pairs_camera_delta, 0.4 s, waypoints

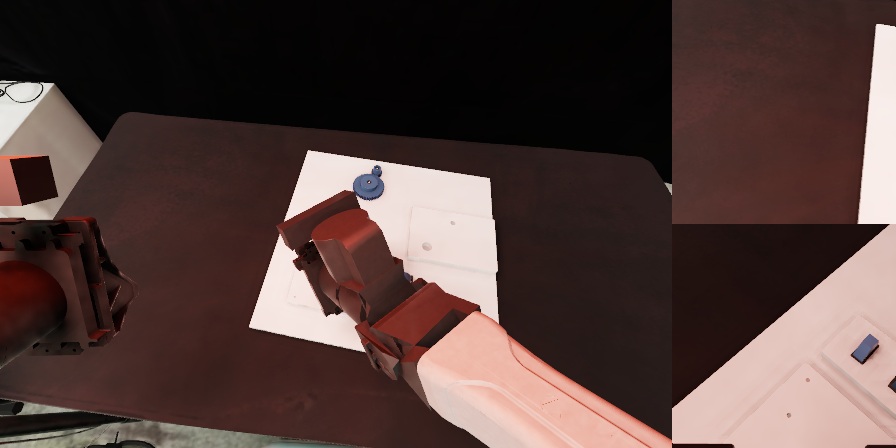R -16 87 503, -42 -18 89, 83 -46 30, 13. L -218 69 325, -2 -27 96, 100 -1 2, 23. Camera 528, 1 -53 -85

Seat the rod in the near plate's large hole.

R: position x=-1 y=+10 z=+14 rotation rx=-1.6 ry=+0.9 rz=-0.6 grip=-13 | L: position x=+0 y=+0 z=+0 grip=+1
